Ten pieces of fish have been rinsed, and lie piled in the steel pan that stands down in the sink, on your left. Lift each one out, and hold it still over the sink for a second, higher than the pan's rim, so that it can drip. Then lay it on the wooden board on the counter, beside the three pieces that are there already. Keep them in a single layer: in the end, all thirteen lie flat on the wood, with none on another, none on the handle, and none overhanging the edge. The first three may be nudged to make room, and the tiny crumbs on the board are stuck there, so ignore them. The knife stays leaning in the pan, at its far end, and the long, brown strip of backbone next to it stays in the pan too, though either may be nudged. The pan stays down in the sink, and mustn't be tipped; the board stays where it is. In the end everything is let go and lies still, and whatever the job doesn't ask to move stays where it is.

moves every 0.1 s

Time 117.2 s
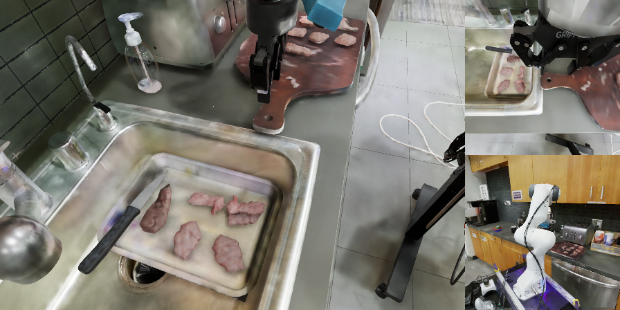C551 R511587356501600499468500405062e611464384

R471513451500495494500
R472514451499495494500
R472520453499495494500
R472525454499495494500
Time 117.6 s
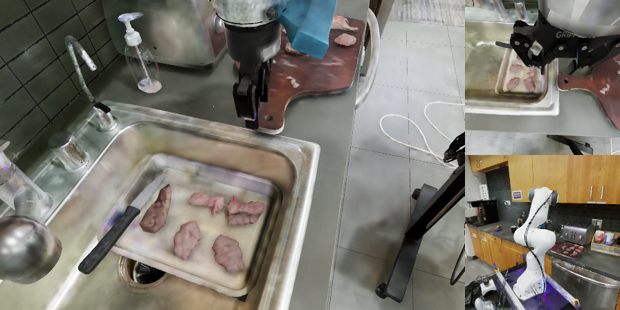C551 R505590343505600499472501404062e603471379

R473529455499495494500
R475535457499495494500
R478537461499495494500
R480537466499496495500
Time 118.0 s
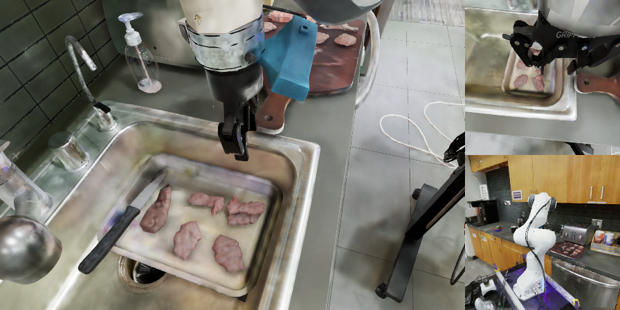C551 R500597332509600500477502403062e596482374

R483534473499496495500
R486530479500497496500
R489526483500497496500
R491522485500497497500
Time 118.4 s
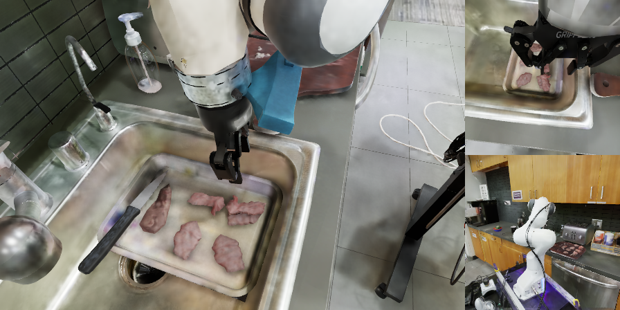C551 R498604327512599500479502402062e591491371

R493518488499497497500
R495516489499497497500
R496515491499497497500
R496515490499497497500
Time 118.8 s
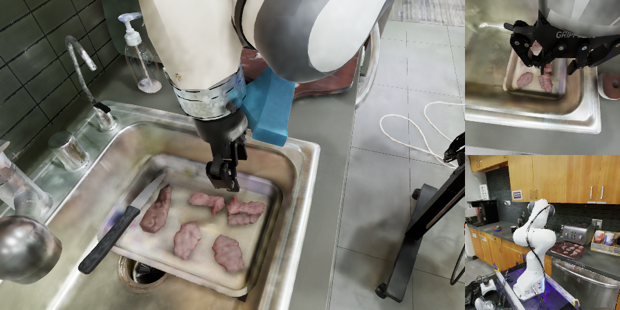C551 R496607325513599500479503402062e590495370

R497516490499496498500
R497515490499496498500
R498512492500496498500
R499510493500496498500
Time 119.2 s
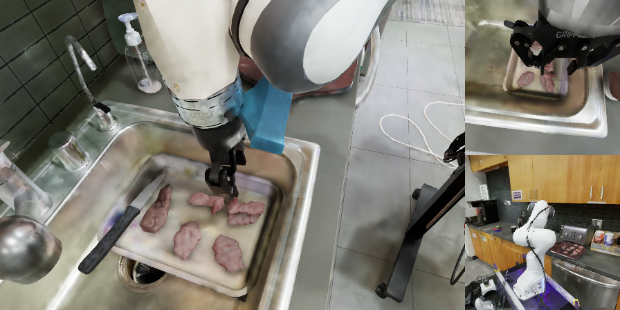C551 R496609324513599500479503402062e589497369

R499508494500496498500
R500507495499497498500
R500506495499497498500
R500506496499497498500
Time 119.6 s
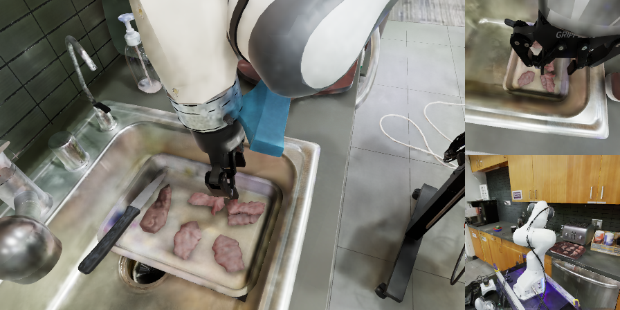C551 R496610324514599500481503402062e588499368

R500505496
R499503497
R499501498
hold
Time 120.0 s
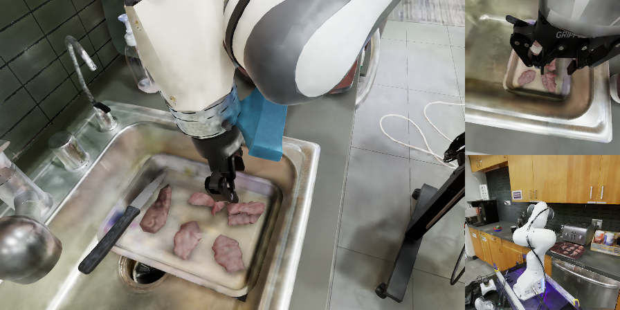C551 R495612323515599501483503401062e588501368

R501498500
R502498500
R502499500
R502499500
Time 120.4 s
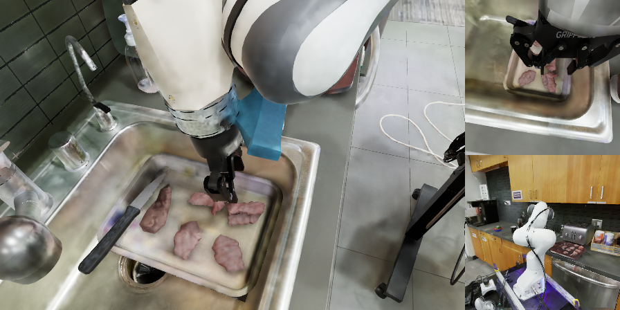C551 R495612323515599500483502402062e588501368

R502499500
R502498500
R502498500
R501498501
R501498501
R501498501
R504513501
R506528501
R506530500
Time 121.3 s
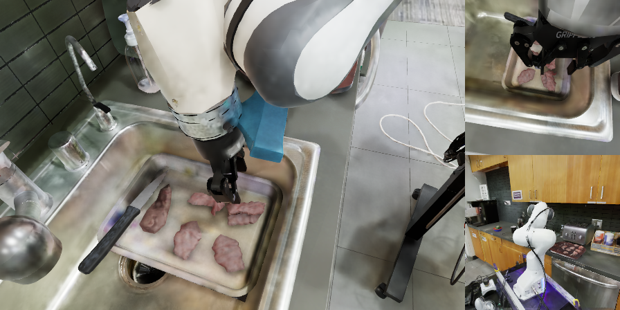C551 R497614323516599501483503402062e588502367

R504540498
R503546497
R501546497
R500544497
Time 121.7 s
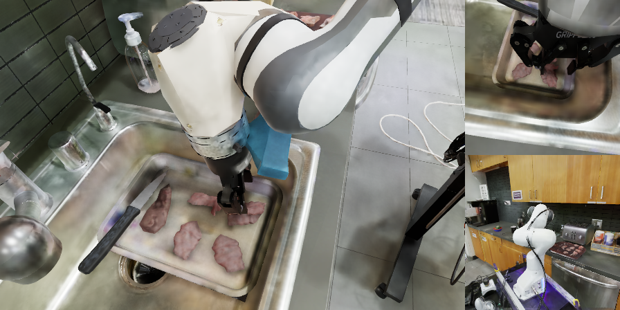C551 R500624324517599501483504402062e587505367

R498534497
R496524496
R494515496
R493509496
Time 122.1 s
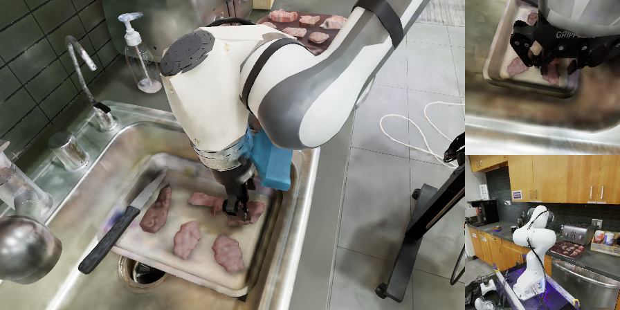C551 R501630324517599500483503402062e586508367

R493507496
R493507497
R493507497
R493507497
R494507497500501502460
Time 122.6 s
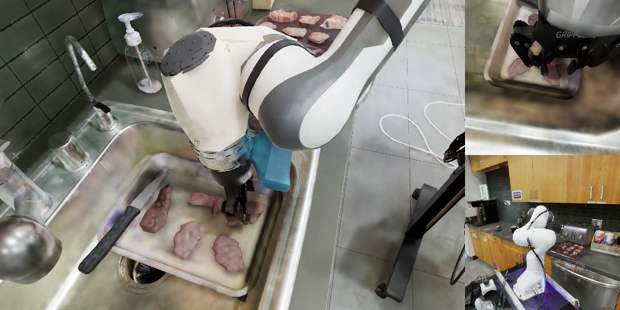C551 R500631323516599500483503402061e586509367

R495506498500500502460
R496504499501500501460
R497502500501500501460
R498500501501500501460
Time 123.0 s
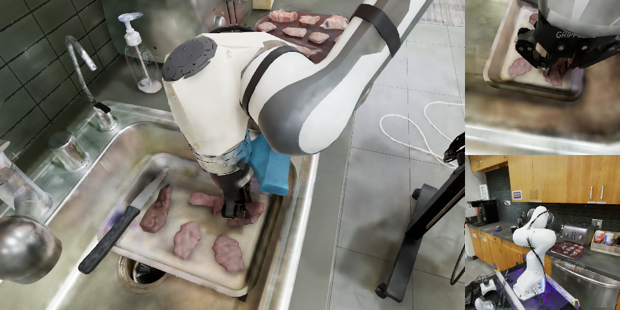C551 R499632323515599500483502401032e586510366

R500499501501501500469
R500499501501501500468
R501499501500501500468
hold
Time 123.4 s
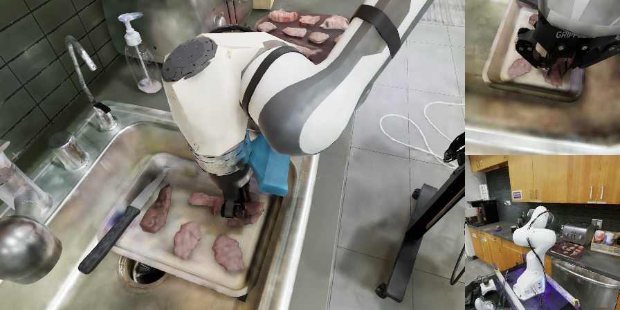C551 R499632323514599500483503402032e586510366

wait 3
R501488500
R501477500
R500457501
R500440503
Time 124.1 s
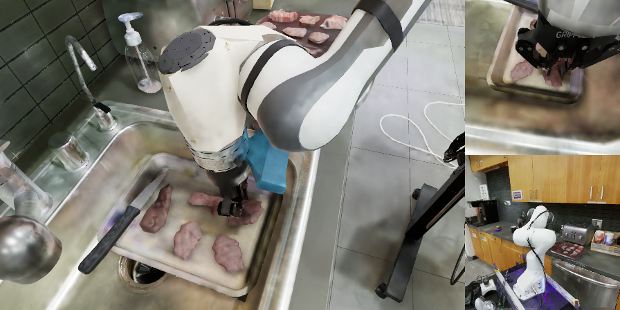C551 R497628322513599500482502402032e586508366

R498428510
R497423517
R492426524500500497490
R488432528499499496490
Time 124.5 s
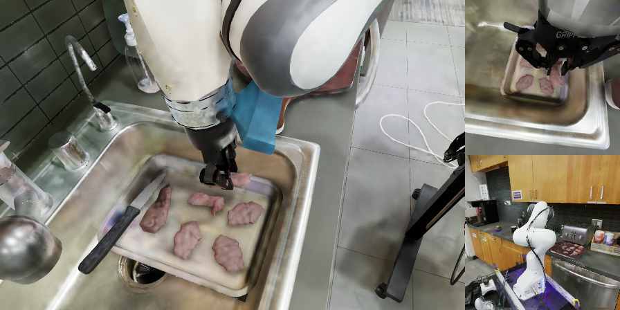C551 R492608327512599502481504402032e588500369

R486440526498499496490
R484448523497498496490
R491465513497498497490
R498480503496497497490
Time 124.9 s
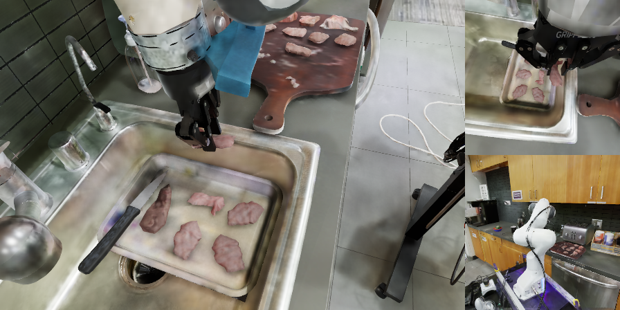C551 R486594335512599503480505402032e588498371

R503491496496497497490
R506496493496497496490
R506497493496497496490
R505497494496497497490
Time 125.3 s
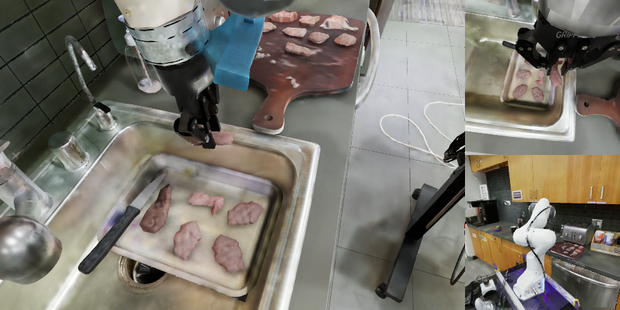C551 R486593335513599502481505402032e588498371

R503497495497498498490
R502498496498499498490
R501499498
hold
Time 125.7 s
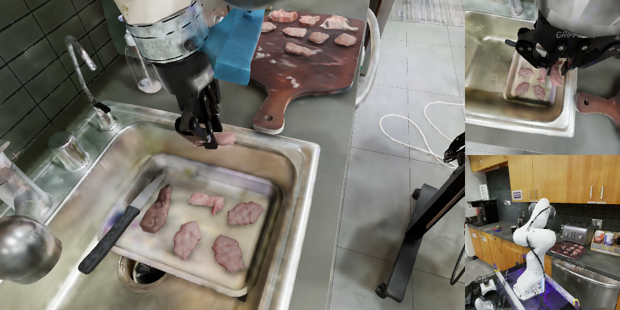C551 R487592334515599500482503402032e588498371

hold
hold
hold
hold
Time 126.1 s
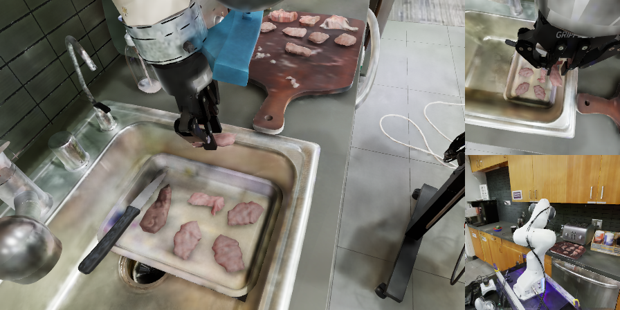C551 R487592334515599500482503402032e588499371

hold
hold
hold
hold
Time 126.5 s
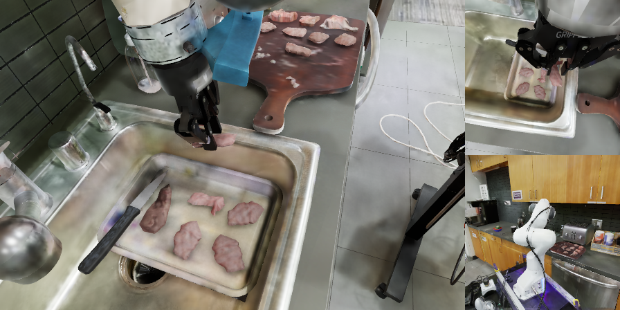C551 R487592333515599500482503402032e588499371

hold
hold
hold
R511499512
R521498523501501500490
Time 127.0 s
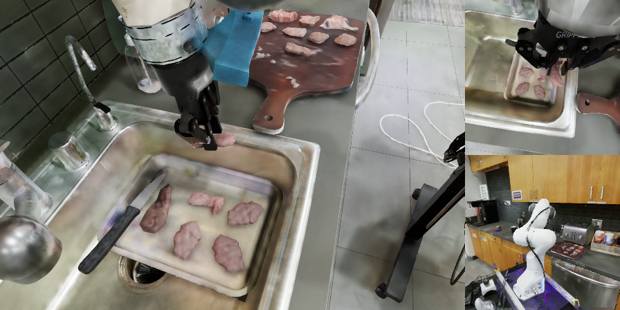C551 R487592334515599500482503402032e588498371

R527497528
R533494535500502501490
R539491539500502501490
R545490540500502501490
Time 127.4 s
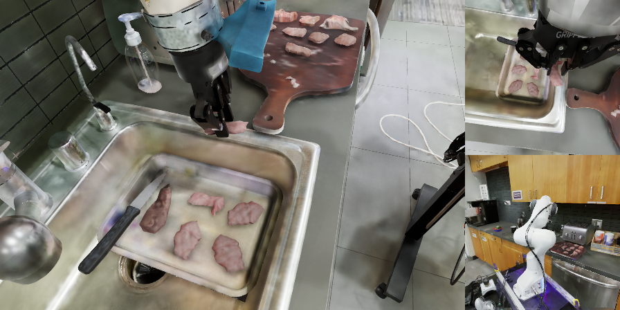C551 R493592343516599501480504402032e591490376

R539491530
R541491529500501501490
R543492530
R546493534500501502490
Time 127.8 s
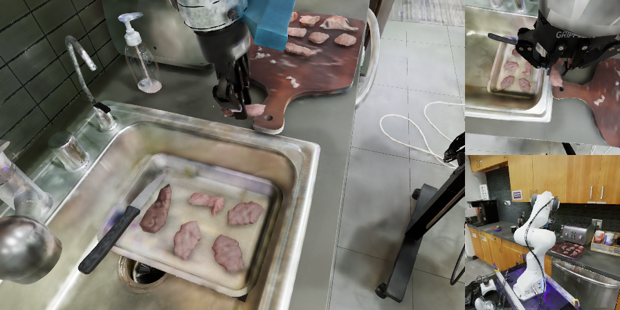C551 R501591351517599501478505403032e597480380

R538493528
R539492530
R540492531499501502490
R544492534
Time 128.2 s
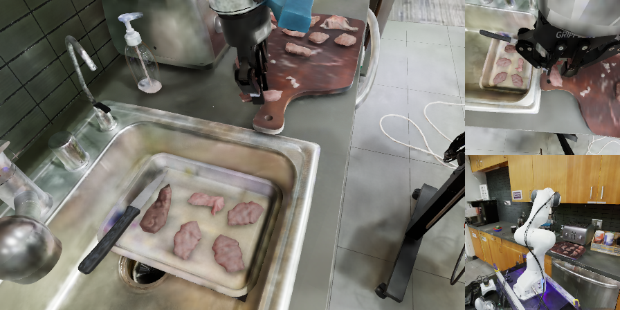C551 R509590359517599501476505403032e603472384

R536493528
R538493529500501502490
R539493530
R543493533500501502490
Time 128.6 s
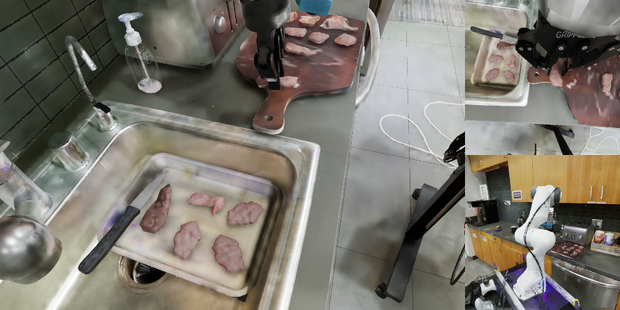C551 R517589368518598502475506403032e609466387

R535494526
R537493528
R538492529499501503490
R542493533499501503490
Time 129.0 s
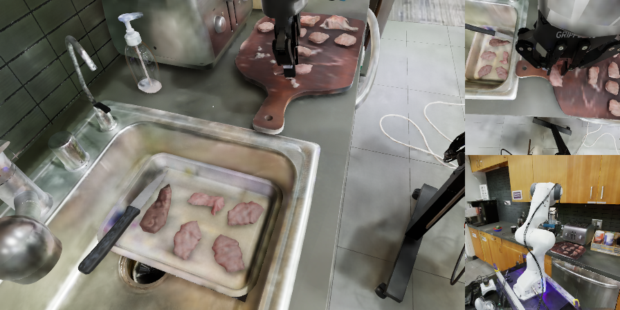C551 R525588376518598502473507404032e615461388

R535493527499501503490
R536493528500501503490
R538493529
R542493532
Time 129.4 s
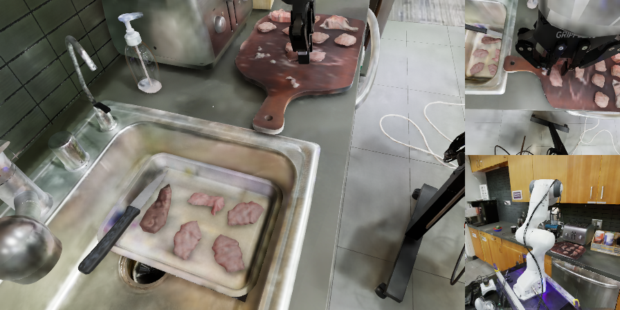C551 R533587385518598502471507404032e621457390

R535494525500500503490
R536494527500501503490
R537494528500501503490
R541495532500501503490
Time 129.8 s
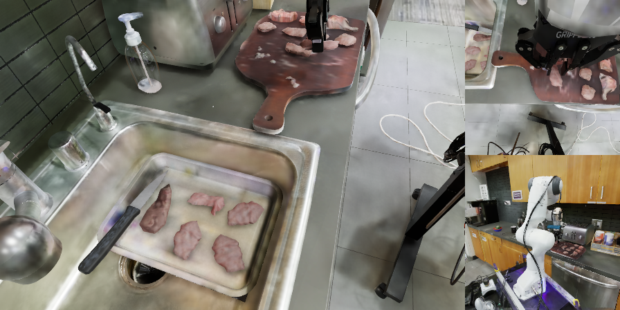C551 R541586393519598502470508405032e627454391

R533496525499501503490
R532504524500501503490
R529512521500500503490
R528517520500500503490
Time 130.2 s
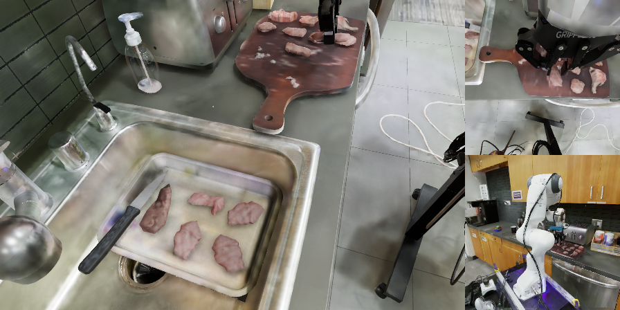C551 R548588400519598501468507406032e631452391

R523513515500500503490
R517514511500499503490
R512514507500499503490
R509515506501498503490
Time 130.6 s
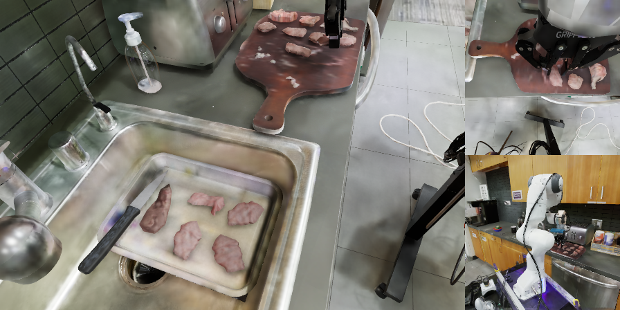C551 R552592403518598501467507406032e631452392

R508516506501498503490
R507516506501498502490
R506515506501498502490
R505514507501498502490
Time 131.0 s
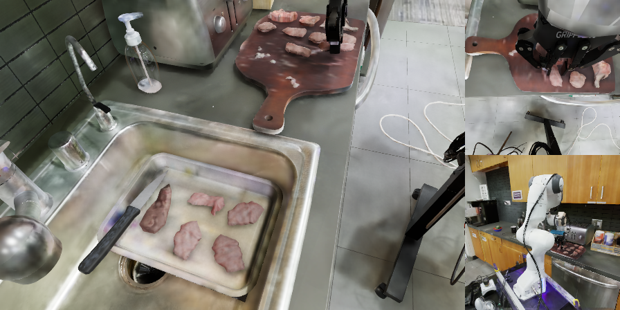C551 R553595403518598500466506406032e630452393

R505514507501498502490
R505514507501498502490
R505511507502497502490
R505508506502497502490
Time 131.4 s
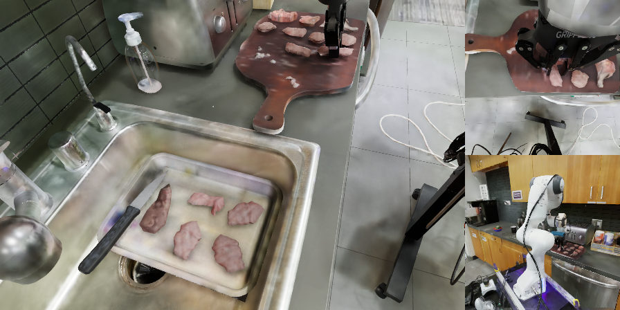C551 R553598403518598500466506406032e628453393

R504505506502497502490
R504504506502498502490
R504503506502498502490
R504503506502498502490
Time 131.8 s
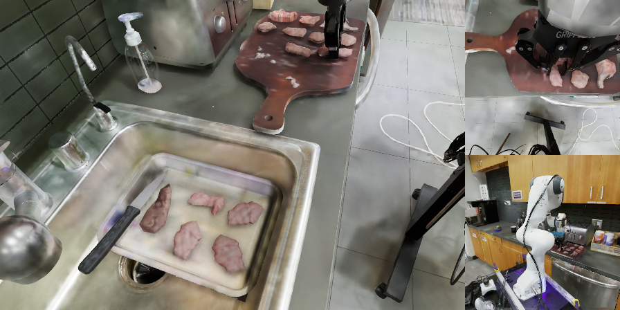C551 R553599404517598501467506406032e628453394

R505503505
R504501503
R503500501
R501498499
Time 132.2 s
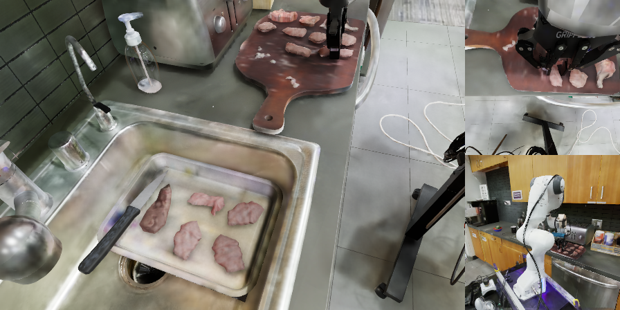C551 R554600405516599502468507405032e628453394

R500497498
R500497498
R500497499
R501497500
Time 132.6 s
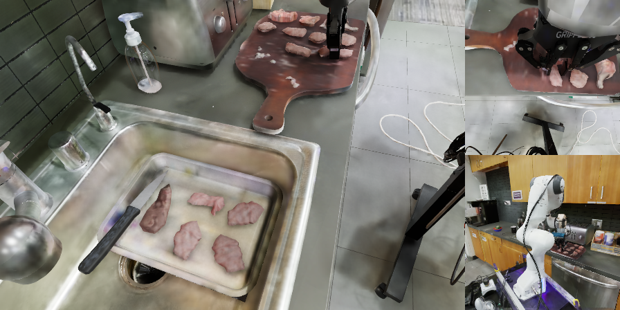C551 R554599405516599502468507405032e628453394

R501498500
hold
hold
hold
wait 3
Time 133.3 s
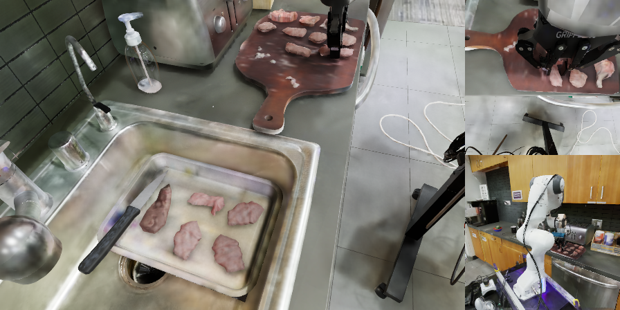C551 R554599405516599502468507406032e629453394

R500500500500500500515
R500500500500500500515
R500500500500500500515
R500500500500500500509
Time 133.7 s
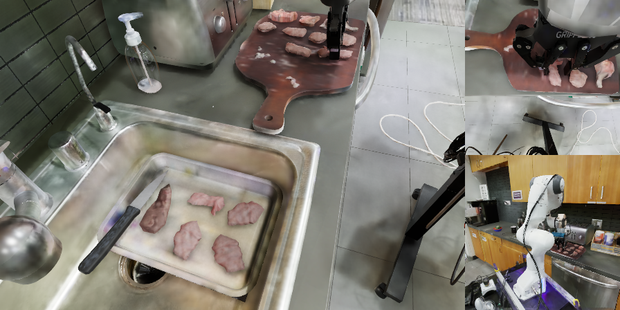C551 R554599405516599502468507406047e629453394

hold
hold
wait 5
R500484499
R499468498
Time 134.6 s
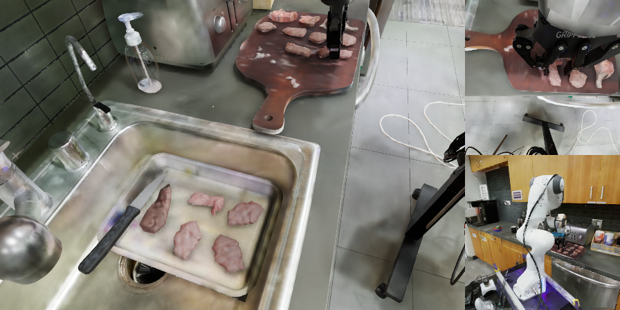C551 R554598405516599502468507406047e630453393

R489456486499500501500
R478450474
R470464463498501502514
R466481458498501502514
